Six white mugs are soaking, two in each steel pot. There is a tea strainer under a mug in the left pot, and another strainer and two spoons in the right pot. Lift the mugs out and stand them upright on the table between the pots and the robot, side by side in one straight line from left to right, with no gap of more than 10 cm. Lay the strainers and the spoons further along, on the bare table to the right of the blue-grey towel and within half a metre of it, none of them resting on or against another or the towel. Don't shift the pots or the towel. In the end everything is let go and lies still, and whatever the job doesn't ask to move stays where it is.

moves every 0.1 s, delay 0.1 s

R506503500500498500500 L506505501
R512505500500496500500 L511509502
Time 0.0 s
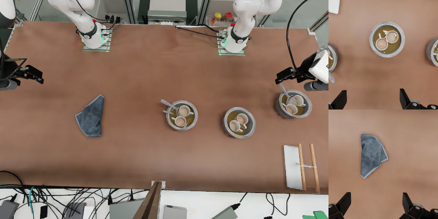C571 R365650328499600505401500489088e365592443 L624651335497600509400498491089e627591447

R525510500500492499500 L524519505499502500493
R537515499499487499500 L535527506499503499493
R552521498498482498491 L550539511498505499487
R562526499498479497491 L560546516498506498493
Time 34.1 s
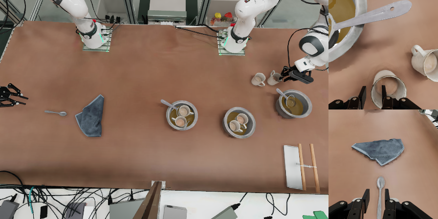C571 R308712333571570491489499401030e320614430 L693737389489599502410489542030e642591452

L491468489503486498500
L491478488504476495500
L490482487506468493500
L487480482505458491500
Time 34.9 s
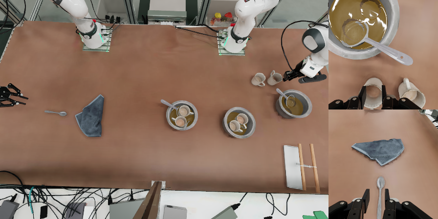C571 R308712333571570491489499401030e320614430 L685721379503600504402504478033e634589461

L489480480500461490500
L490482480499456489500
L490485480498453488500
L489487480497454488500
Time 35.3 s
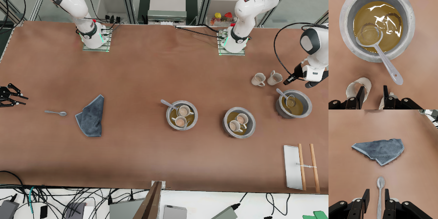C571 R308712333571570491489499401030e320614430 L681716372512599505423513438036e632589462

L492491483497461490500
L495495487497467491500
L495503485499479495500
L493510482501487497500
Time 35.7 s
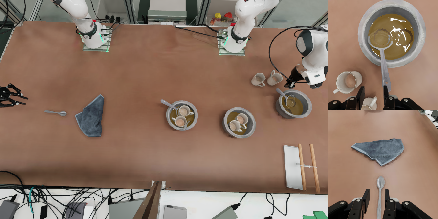C571 R308712333571570491489499401030e320614430 L677713367521598507455516412036e630589461

L495518483502494499500
L498525485503497500500
L501522488503498501500
L503517489
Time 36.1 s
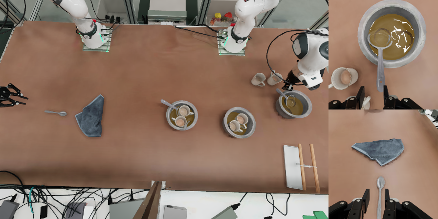C571 R308712333571570491489499401030e320614430 L674715365523597508461516409036e631589458

L504511490
L504506490
L504505491
L504505492
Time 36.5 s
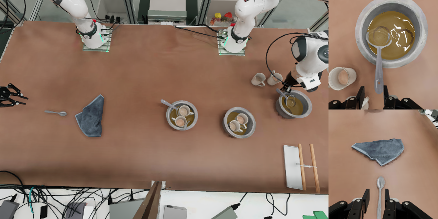C571 R308712333571570491489499401030e320614430 L674718365522597509462517409036e632589456

L503506493
L503505496
L502504498
L502501500
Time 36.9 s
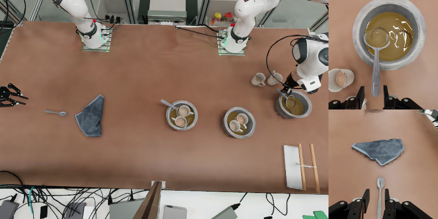C571 R308712333571570491489499401030e320614430 L675719363522597509462517409036e633590453

L501499502
L501497503
L501497503
L501497503
L500497503
L500497503
L499497502
L499497502
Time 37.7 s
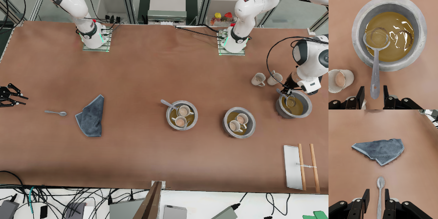C571 R308712333571570491489499401030e320614430 L675720362522597510463518409036e633590452

L499497502
L499502502498501498500
L499508503498502495500
L499516504497502494500
L497524504496502495500
L497530504497502498500
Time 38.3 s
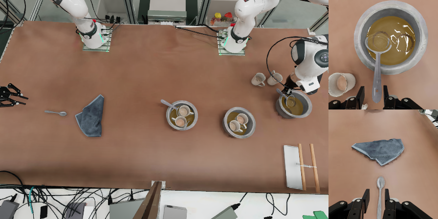C571 R308712333571570491489499401030e320614430 L677720363527596509462519409036e633590452

L500533503
L502533501
L504533499
L503528498499500501464
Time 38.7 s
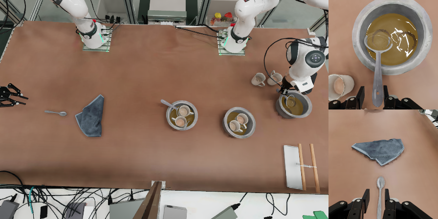C571 R308712333571570491489499401030e320614430 L677726364529595507461519410036e634591451

L502522497499500501464
L500516497499500501466
L500513497499500502480
L499512497499500502480
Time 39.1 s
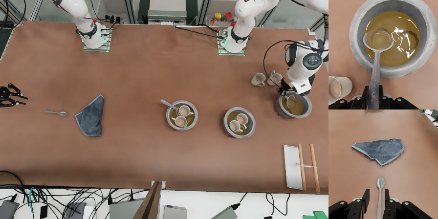C571 R308712333571570491489499401030e320614430 L678729365530595508461519410020e635591448

L499512497499500502480
L499505498
L499497499
L498486499
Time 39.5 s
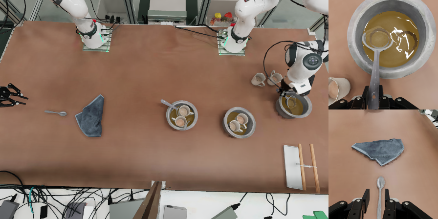C571 R308712333571570491489499401030e320614430 L678730364529595506461518410020e636592448

L497477499
L497461497
L496447496
L493439496
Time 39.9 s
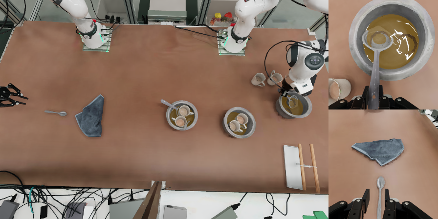C571 R308712333571570491489499401030e320614430 L679727363530595507462518409020e635591449

L490436497
L488446499
L487457500
L487472501500501503490
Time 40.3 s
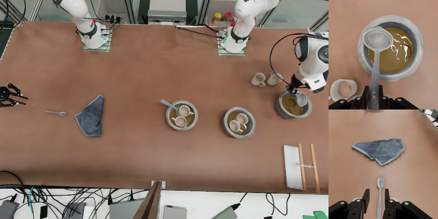C571 R308712333571570491489499401030e320614430 L681712361531595506463518409020e632589455

L487483502501501504490
L487490502501502504490
L486491502501502504490
L487491502501502504490
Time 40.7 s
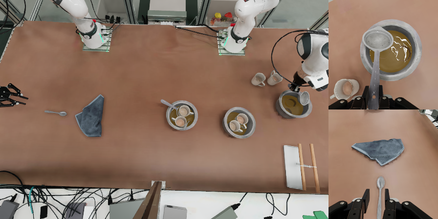C571 R308712333571570491489499401030e320614430 L681709361531595506463518409020e631589458

L487491502501502504490
L489491501501501503490
L493491501
L496494501
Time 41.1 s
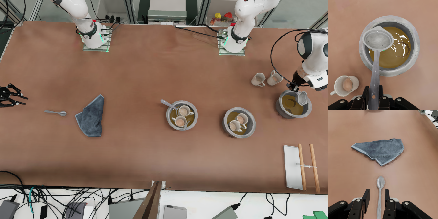C571 R308712333571570491489499401030e320614430 L678708361529596507462518409020e630589458

L499498501
hold
L501503501
L501503501
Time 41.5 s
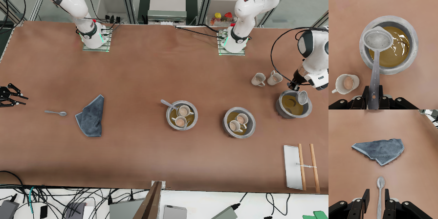C571 R308712333571570491489499401030e320614430 L677706361528596507461518410020e630589460

L501503500
L501503500
L501503500
L501503500
L501503500
L501503500
L501502500
L501502499
L501502499
L501501499
R506499501500499501500 L500495499
R513499501 L499487499
R527497502500498502500 L489478498
R539496503500497503500 L479468498
R555495504499496504500 L461465498501510503490
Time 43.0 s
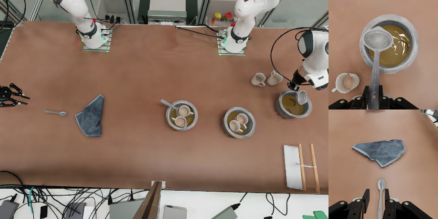C571 R311712333571570492490499401030e322612430 L676706361527596507462518409020e630589460

R567493506499495504500 L447466499502519506490
R579491508499495504500 L430473500502527509490
R587490509499495504500 L420480502503531510490
R591488509499496504505 L412486503502532510490
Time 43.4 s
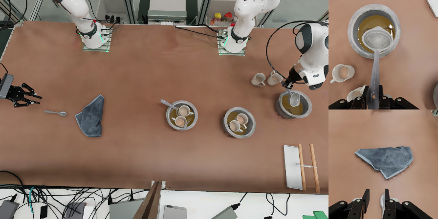C571 R331711335568574497498498400030e331605433 L661699359521598505445516418020e627588464

R592488509499497503505 L408491505502533510490
R591487509499497503506 L407493506501533510490
R590487508499497503500 L408494506500533510490
R589487507499497503500 L409494506498533509490
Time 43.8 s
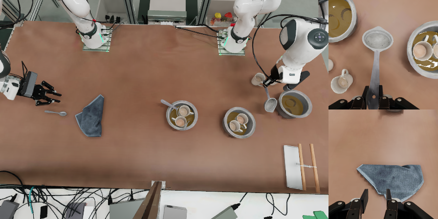C571 R359709338564577502506498400035e344598437 L633698357509600502419509442020e625588468

R589487506499497502500 L410494505497533509490
R590486505499497502500 L410493504495533509490
R590486504499497502500 L410494502495533509490
R590486503499496502500 L410494501494533509490
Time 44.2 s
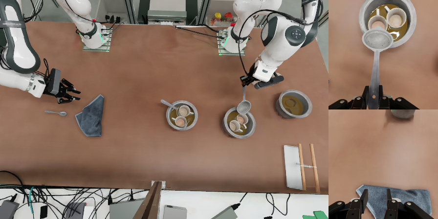C571 R386708341559580507514498401036e355594441 L604698357499600499404498472020e623588468

R591485503499496501500 L409495499493533509490
R591485502500496500506 L408497496492533509490
R591485502500496500506 L406499493492532509490
R590485501500496500507 L404500491492532509490
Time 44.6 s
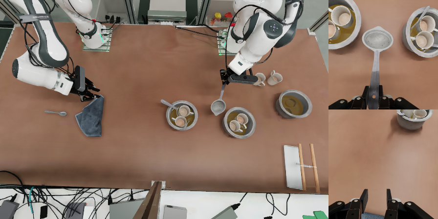C571 R413706344555583510521498402039e363592442 L577696358488599493401488506020e622588468

R591484499501496501500 L403500490492532509490
R586485496501495501500 L401500490491533508490
R583487494502495500500 L401500490490533508490
R573491490502496499500 L399499490489532508490
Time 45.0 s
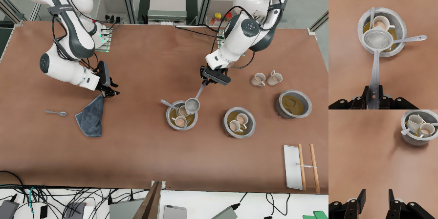C571 R439702349550585513527498404043e368593442 L550697357477597490410483539020e618589460

R564495488503496498500 L399499491488532508490
R550497485503498497500 L398499491487531508490
R540498485503499497500 L398499492487531508490
R526499484503500497500 L399500491485531507490
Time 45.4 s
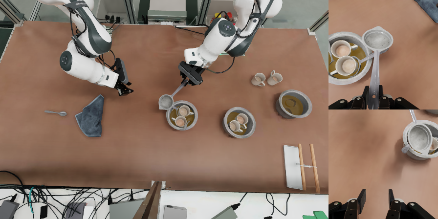C571 R455700350548586515532499405043e371595438 L521696355466593486428483568020e612592450

R517499485503500497500 L400500490484531507490
R512498486503501497500 L410504490482531506490
R510498487503501497500 L418508490481530505490
R510498488503501498500 L433515491486522504490
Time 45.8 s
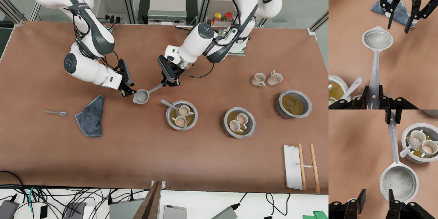C571 R458700349549586516533499405043e371596435 L495697354454588484454491588020e605598439

R509498489502501498500 L443520492491514502490
R509498491502501498500 L460521493494507501490
R507498493 L471519494496504500490
R504498496 L482511494497502500490
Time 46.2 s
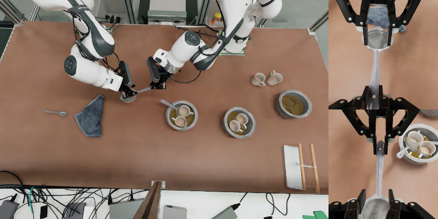C571 R460700347550585516532500405043e371597432 L481704353450585484467498594020e599604430

R502498498 L488503495497501500490
L491497496497501500490
R499499502 L492495497497501500490
R499499503 L492495498497501499490
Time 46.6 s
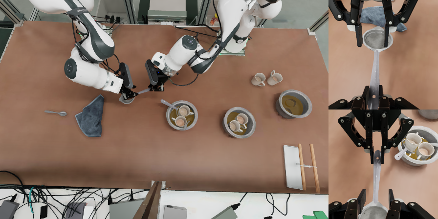C571 R461700346551584517532500405043e370598430 L479707352449585485467497594020e597607428

R498499502 L493495498497501499490
R498499502 L493496499
R497499502 L495498500
R497500502 L497501500
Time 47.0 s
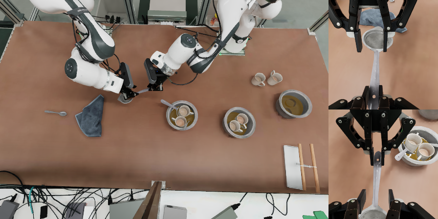C571 R461700346551584517532500405043e371598430 L478706352450585483468500595020e596607428

R497500502 L499502500
R497499502 L500502499
R497500502
R497500502
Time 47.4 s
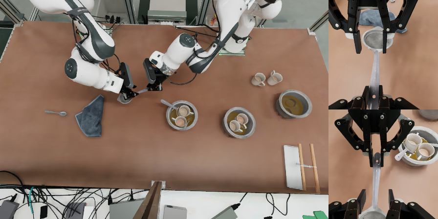C571 R461700346551584517532500405043e371598430 L477706352450585483468500595020e596607428

R497500502
R497500501
R498500501
hold
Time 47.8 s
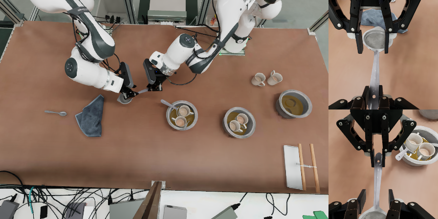C571 R461700347550585517532500405043e371598431 L477706352450585483468500595020e596607428

hold
hold
hold
hold
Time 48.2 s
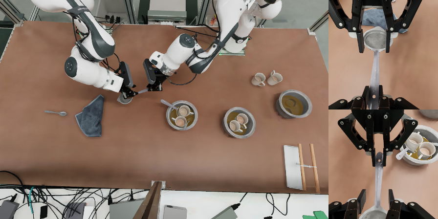C571 R461700347550585517532500405043e371598431 L477706352450585483468500595020e596607428

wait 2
R504505501
R506510502
R511517505
R515523507
R519525507
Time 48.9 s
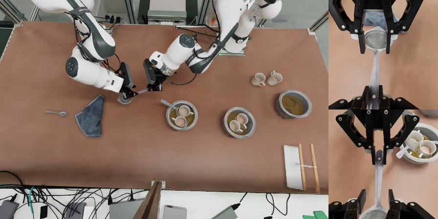C571 R461702348549585516531500405043e371598431 L477706352450585483468500595020e596607428

R521526505
R521525503
R520524500
R516519498
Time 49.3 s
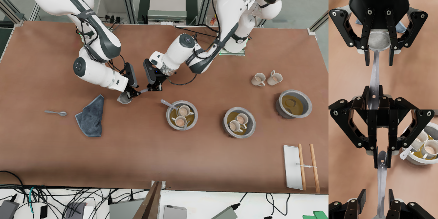C571 R464708350549586516531499405043e372599430 L477706352450585483468500595020e596607428

R512514497
R510510496
R508508496
R508507496501499499460
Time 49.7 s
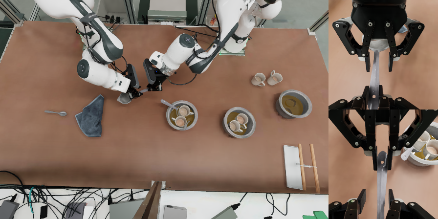C571 R466710351550585516531500405043e372600428 L477706352450585483468500595020e596607428

R508506496501499499460
R508506496501499499460
R507505497502499499473
R506503499502499499484 L501498497
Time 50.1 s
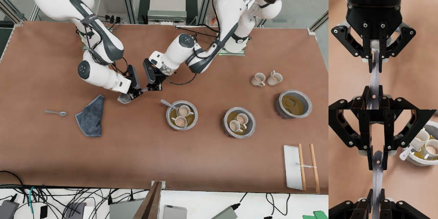C571 R466711350550585516531499405016e372601427 L477707353451585484468500595020e596607428

R504502500502499499484 L500497498
R502501502501499500484 L498496499
R501501503 L497496500
R501501503 L497496501
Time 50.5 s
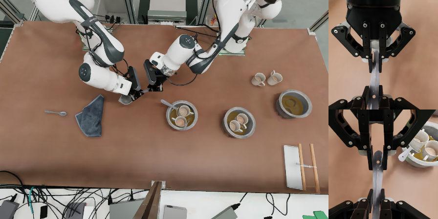C571 R467712349550585517532500405016e372602425 L478707352451586484467500595020e596607428

R501501503 L497496501
R501501503 L497496501
R501501503 L497496501
R501501503 L497496501
R501501503 L497496500
R502501503 L498496500
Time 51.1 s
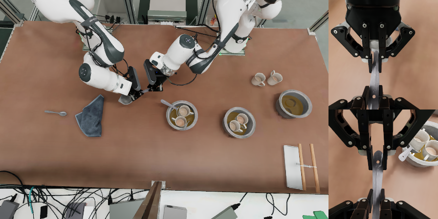C571 R467712349550585517532500405016e372602425 L478707352451585483467500595020e596607428

R502501503 L498496500
R502500503 L499497500
R503500503 L499497500
R503500503 L499498500
